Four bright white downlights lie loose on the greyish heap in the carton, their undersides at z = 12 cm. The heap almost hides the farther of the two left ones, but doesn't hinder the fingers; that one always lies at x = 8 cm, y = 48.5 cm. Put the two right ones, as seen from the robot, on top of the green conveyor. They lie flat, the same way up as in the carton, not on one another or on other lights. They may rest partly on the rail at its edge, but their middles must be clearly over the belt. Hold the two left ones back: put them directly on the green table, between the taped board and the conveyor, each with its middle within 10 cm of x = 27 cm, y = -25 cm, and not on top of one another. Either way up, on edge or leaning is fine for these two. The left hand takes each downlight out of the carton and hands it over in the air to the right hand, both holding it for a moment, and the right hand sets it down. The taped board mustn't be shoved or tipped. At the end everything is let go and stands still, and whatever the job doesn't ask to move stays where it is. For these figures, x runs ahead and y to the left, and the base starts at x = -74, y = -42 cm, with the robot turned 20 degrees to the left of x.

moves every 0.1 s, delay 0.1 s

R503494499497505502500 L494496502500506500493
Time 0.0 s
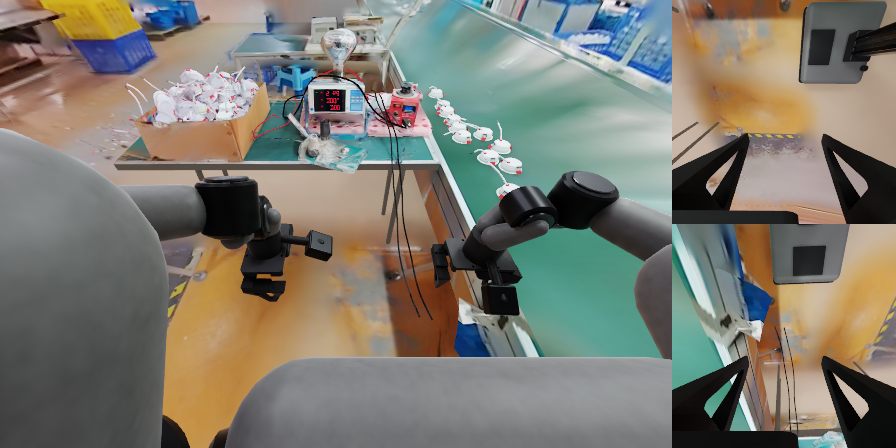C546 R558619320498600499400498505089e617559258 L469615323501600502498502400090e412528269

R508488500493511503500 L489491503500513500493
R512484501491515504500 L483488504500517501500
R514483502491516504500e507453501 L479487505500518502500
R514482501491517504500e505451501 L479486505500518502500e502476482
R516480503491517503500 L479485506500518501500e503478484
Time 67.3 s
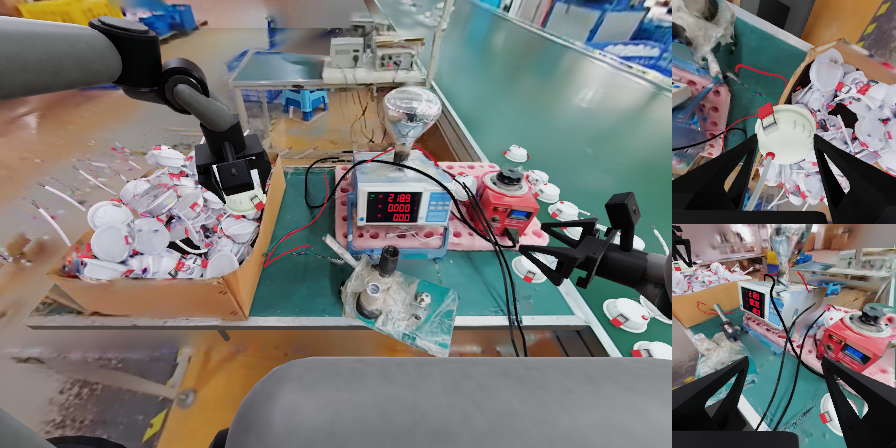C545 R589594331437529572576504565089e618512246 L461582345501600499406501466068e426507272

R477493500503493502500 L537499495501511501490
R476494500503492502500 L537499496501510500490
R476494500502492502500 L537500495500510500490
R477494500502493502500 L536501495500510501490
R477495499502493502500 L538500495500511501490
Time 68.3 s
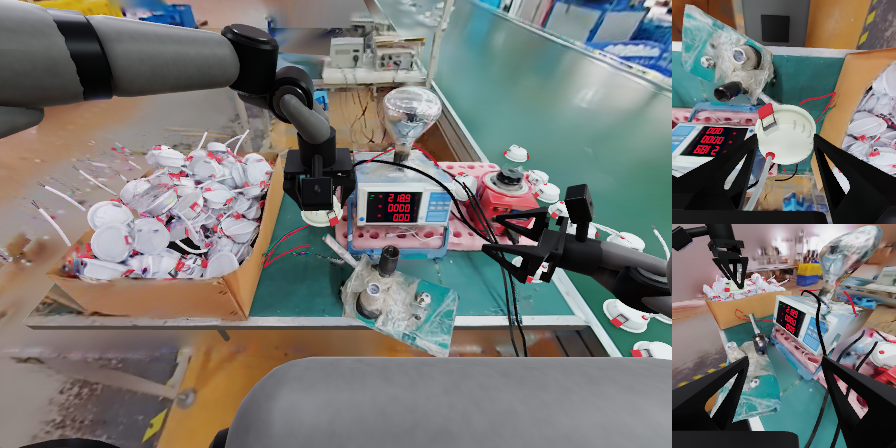C545 R568590331420521556558503582089e620517248 L497583339501600499400501501068e437509285

R476495499502493502500 L538500494500511500490
R477495499502493502500 L538500494500511500490
R477494499502492502500 L536502494500510501490
R477494499502492502500 L536502495500510501490e519511518
R477495499502493502500 L535501495500510500490e520511517
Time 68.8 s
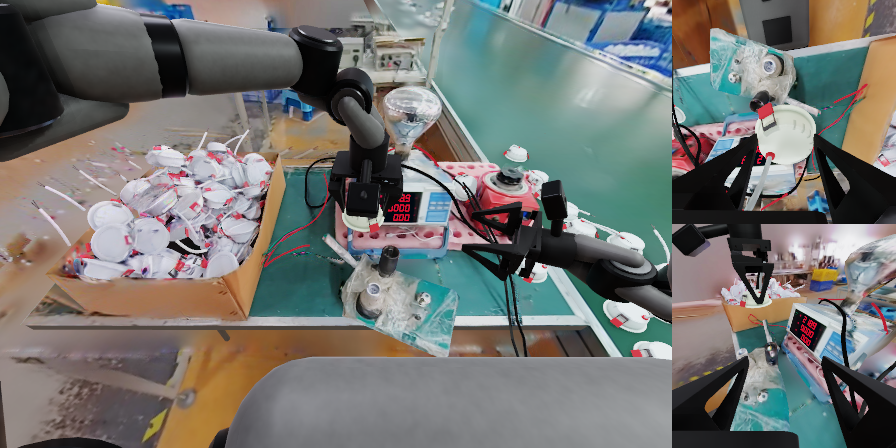C545 R557588330413517546547501588089e621521249 L516583336500600499402500518068e445511293

R485496499501496502500 L522501496500507500490
R487496499501496501500 L518502496500506501490
R487496499501496501500 L518501498500506501490
R486495499501496501500 L520501497500506500490
R489497499501497501500 L516500496500505500490
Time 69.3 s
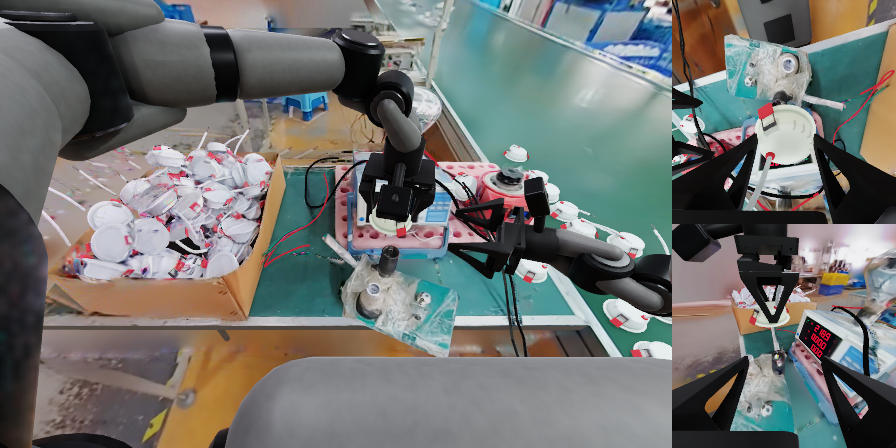C545 R550587330410515540541501591089e621524251 L528584335501600499404501528068e452514298

R492497500501497501500 L511500498500504500490
R493497500 L509500499500504500490
R495498500 L509501499500503500490e510497502
R496498500501499500500 L507501499500503501490e509496501
R495497500 L505500499
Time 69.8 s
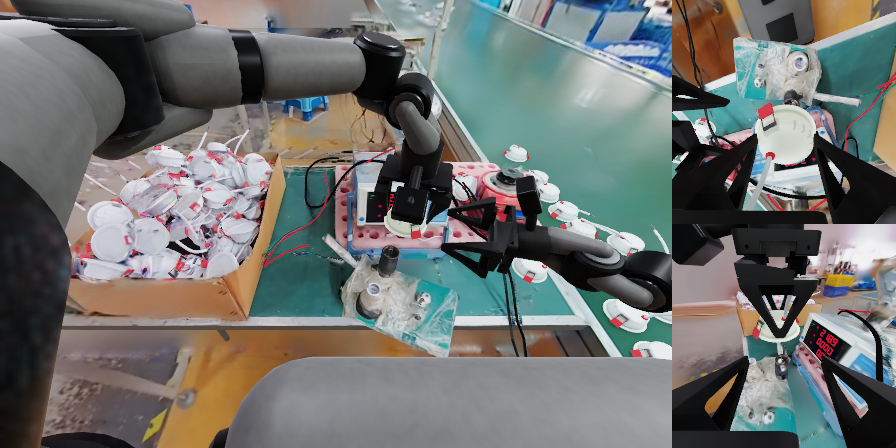C545 R548587330408515538538501593089e621525251 L532585334501600498405501532068e456515300

R496497500501499501500 L506498499
R496498500 L506498499501502500490
R496498500 L505498499
R497498500500499500500 L504498499501502500490
R498498500 L503498500
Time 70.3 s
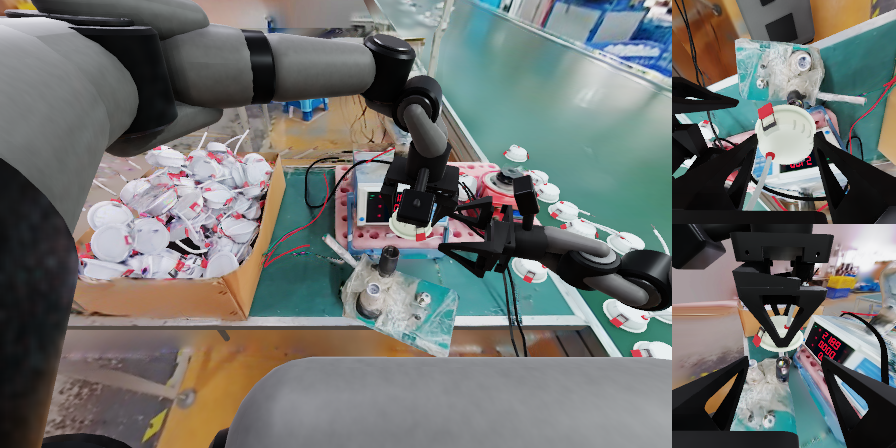C545 R547587330408514536537500593089e622526251 L534585333500600499406501534068e459515300

R498498500 L502498500
R497497500 L501498500
R498498500 L501498501
R499498500 L500498501
L501498500
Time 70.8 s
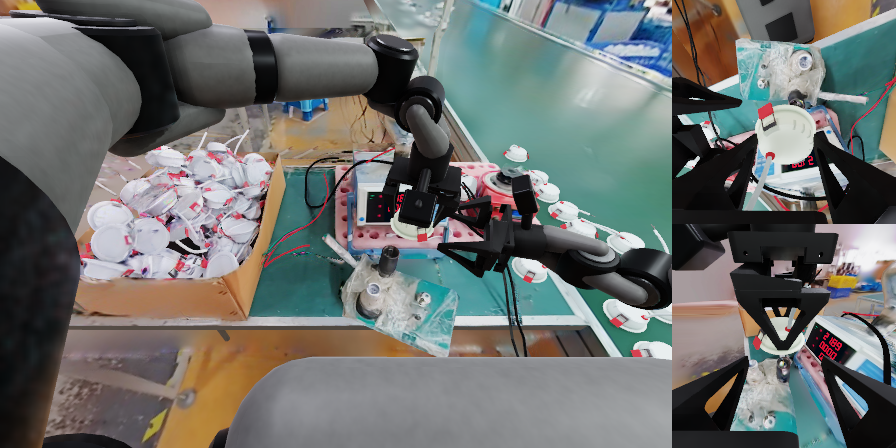C545 R546586330408514536536500593089e622526252 L535585333501600499406501535068e459515300

hold
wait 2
R492500502
R484500505
R480499507
R484499506
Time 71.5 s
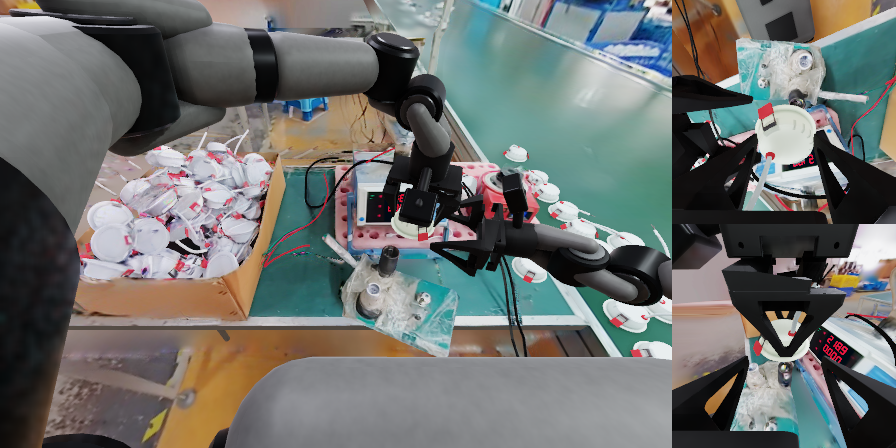C545 R542586330407514535535501594089e622528252 L535585333501600499406501535068e459515300

R488500505
R491500505
R492499505
R494499504
R495499504
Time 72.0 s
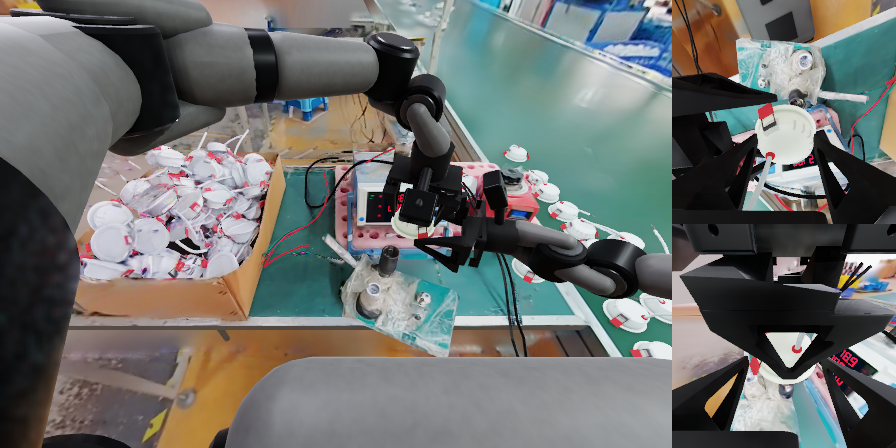C545 R536586332407514535535501594089e622531254 L535585333501600499406501535068e459515300

R495500504
R495500503
R495500503
R496500504
R498500503501501500465
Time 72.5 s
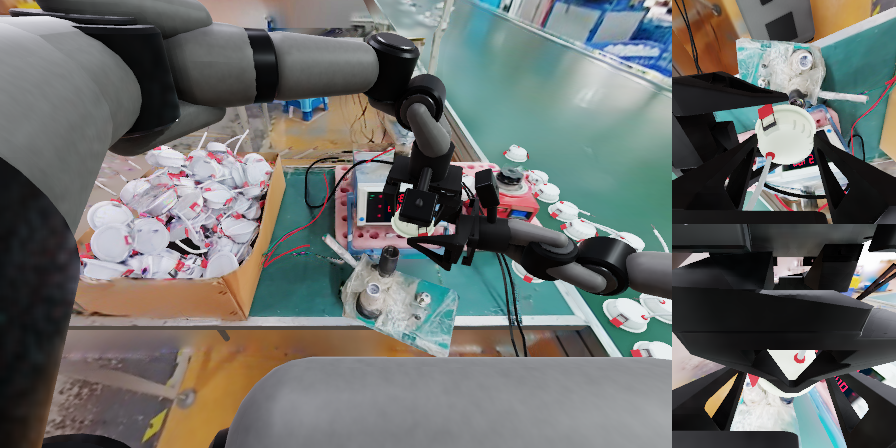C545 R534586332407514535535501594089e622533255 L535585333501600499406501535068e459515300

R500500502501501500465
R501500501500501500479
R500501501500500500481
R500501501500500500481
R500500501500501500481
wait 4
L500500500500500500514
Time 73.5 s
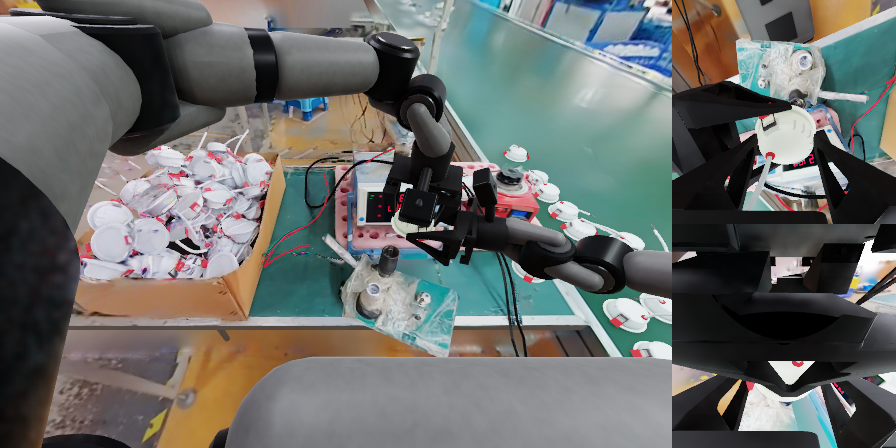C545 R534586333407514535535500594074e622534255 L535584333501600499407501536068e459515300

L500500500500500500513
L500500500499500500511
hold
hold
hold
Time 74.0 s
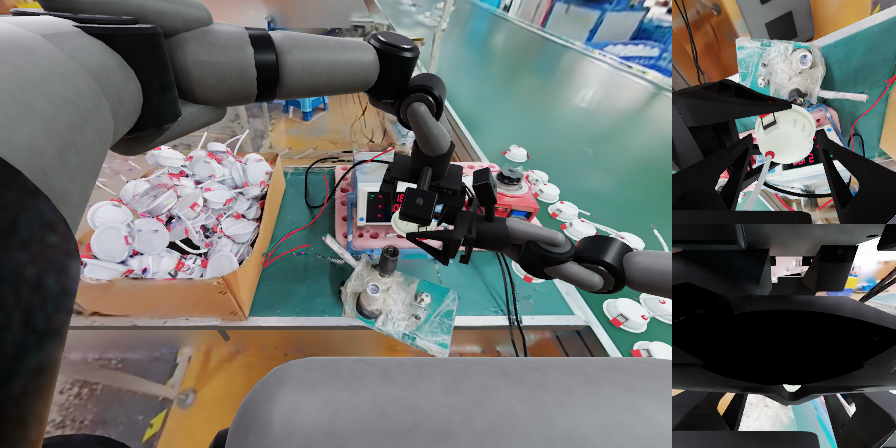C545 R534586333408514536536500593074e622534255 L535584334501600499407501536079e459515300

hold
L499495499
L499488500
L499480502
L498477503
R511502496 L496484503
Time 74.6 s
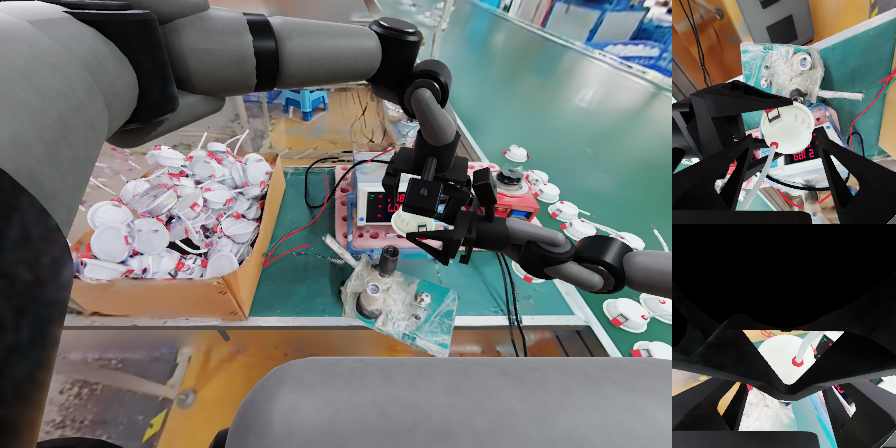C545 R533585333408514536536500593074e622532255 L535579333500600499407500537079e460512300

R523505493 L496490503e501487494
R533507494499504499490 L494495504e501488494
R539511497497509498490 L493497503
R539510498497511497490 L492496503
R539509501498512497490 L491497503
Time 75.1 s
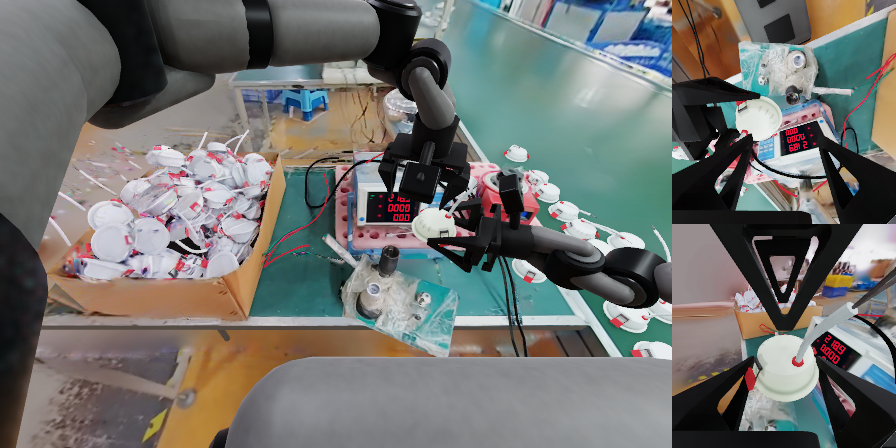C545 R546587331410516542542501591074e621526251 L533575334500600499407500537079e460508298

R539509501498512497490 L491497504
R540510500497512497490 L491497504
R540509500497512497490 L490498504
R540508501498512497490 L490498504
R539508500498511497490 L490498504e498494496
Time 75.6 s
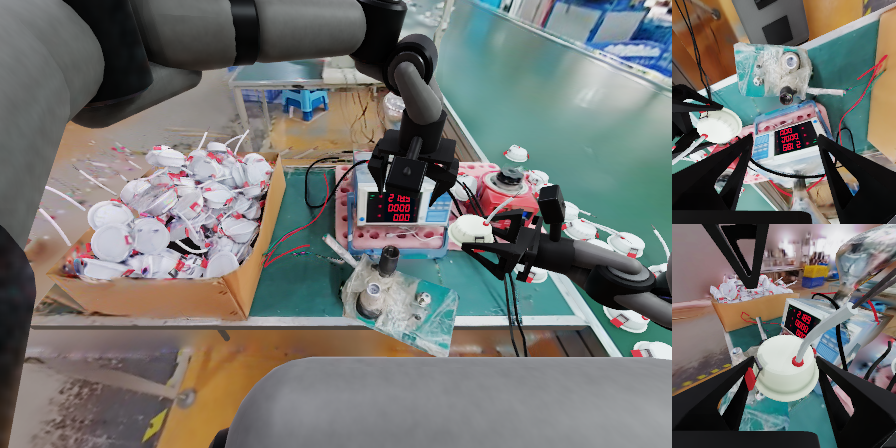C545 R564591331421521557559503581074e620519248 L529574336500600499407500537079e458507297

R539508500497511497490 L491498504e498494496
R540508500497512497490 L490499504
R540508500498512497490 L490500504
R540508499498511497490 L490500504
R540508499498511497490 L491500504
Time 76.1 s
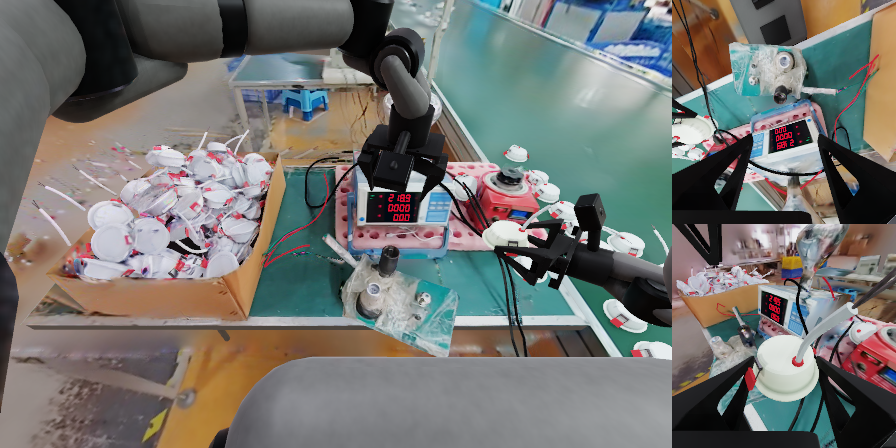C545 R581595331433527569572504569074e619515247 L525573337500600499407500537079e457506296

R540507499498512497490 L491501504
R540508498498512498490 L490501504
R539508498498511497490 L490500504
R539509497497511497490 L490500505
R537512495497513497490 L491500505
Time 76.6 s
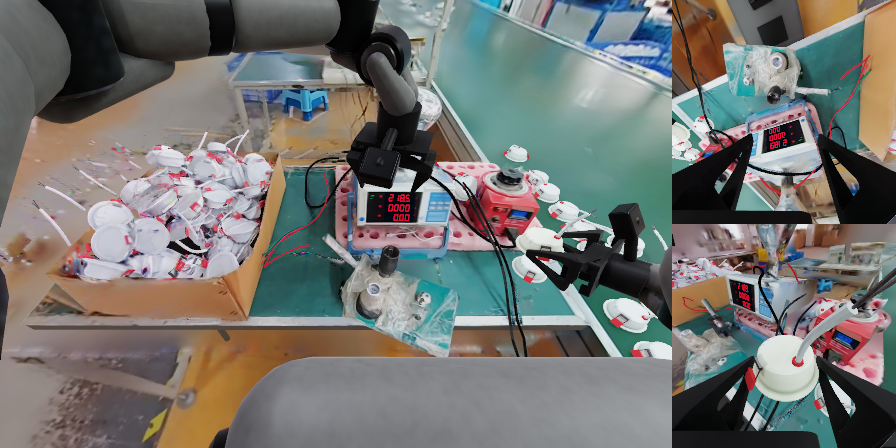C545 R597599331446532578583504556074e619514246 L521573339500600499407500537079e455506295

R536517492497514496490 L491501504
R528523487497513497490 L491501504
R523525485497513497490 L490501504
R515529482497512497490 L490501504
R509530482498511497490 L490501504
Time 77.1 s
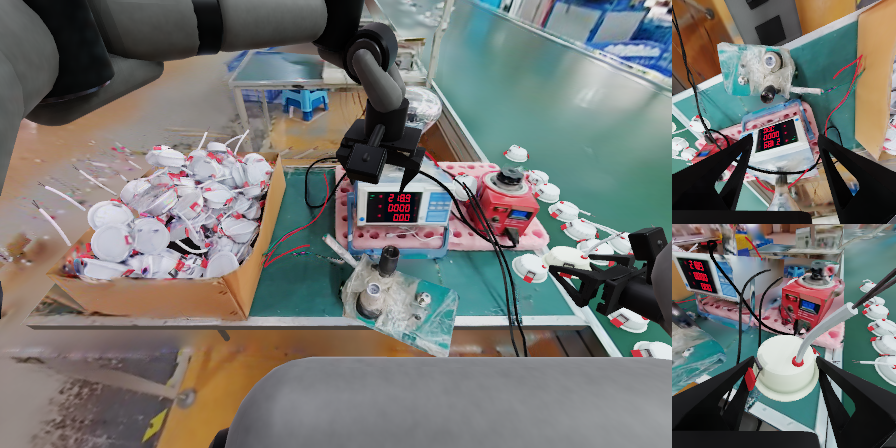C545 R612610325469540586594502533074e619517247 L517572340500600499407500537079e453506294

R507532483498511498490 L491500504
R506531486498510498490 L492500504
R504520491499506499490 L494501503
R502517497499503499490 L495502502
R504518500 L495502502
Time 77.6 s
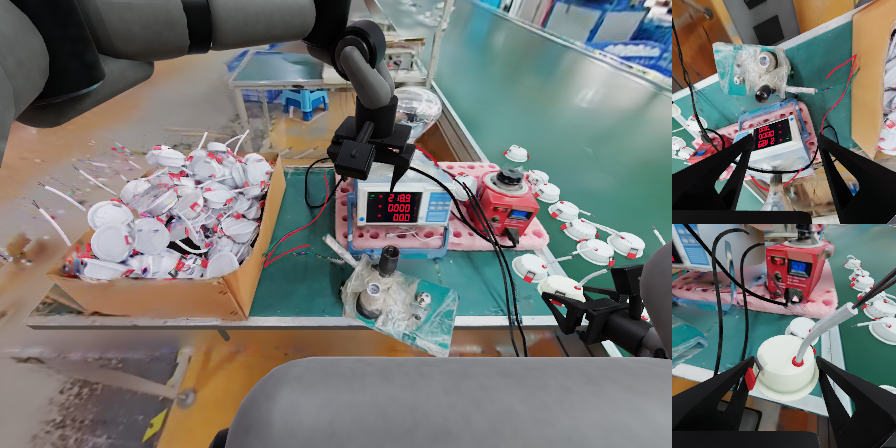C545 R613622319481543588598501521074e621526248 L514572342500600499407500536079e452506294

R503519501 L496501502
R502515500500501500490 L496501502
R502511502 L497501501
R503508504 L497501501
R503508504 L497501501
